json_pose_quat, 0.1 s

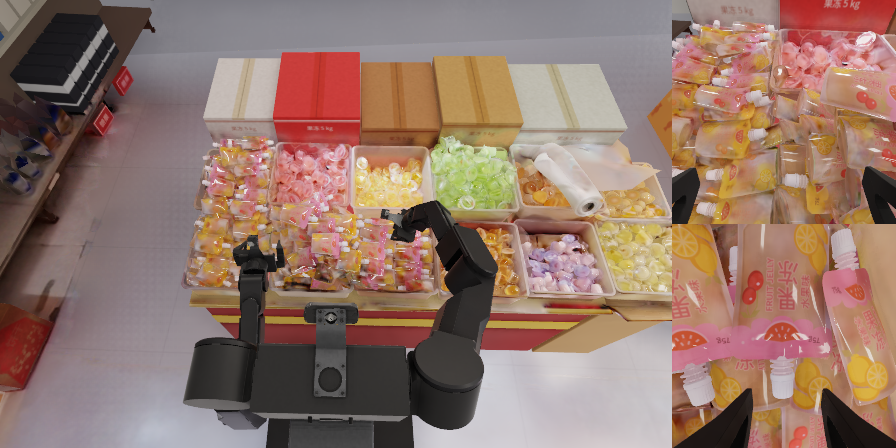R 560 -191 173, 14 40 -91, 97 -24 5, 42. L 437 235 321, 93 2 -37, 3 -100 1, 99. Camera -115 -26 1404, 50 3 -87, 2 -100 -2
{"right": {"position": [0.560, -0.191, 0.173], "rotation": [0.115, -0.765, -0.606, -0.185], "gripper": 0.042}, "left": {"position": [0.437, 0.235, 0.321], "rotation": [0.004, -0.828, -0.016, -0.560], "gripper": 0.099}}

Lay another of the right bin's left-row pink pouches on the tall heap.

{"right": {"position": [0.556, -0.187, 0.158], "rotation": [0.118, -0.767, -0.605, -0.176], "gripper": 0.043}}
